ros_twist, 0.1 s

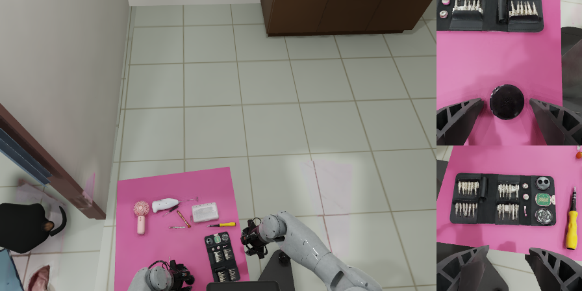R 297 -91 93, -8 40 -92, 97 23 2, 46. L 181 146 15, 10 -46 -88, -97 -22 0, 52. Camera 27 53 1424, 48 -3 -88, -2 -100 2

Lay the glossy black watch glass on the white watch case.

right_twist: {linear: {x: 0.000, y: 0.000, z: 0.000}, angular: {x: 0.00, y: 0.00, z: 0.00}}
right_gripper: {position: 0.046}
left_twist: {linear: {x: -0.002, y: -0.001, z: 0.005}, angular: {x: 0.00, y: 0.00, z: 0.00}}
left_gripper: {position: 0.053}
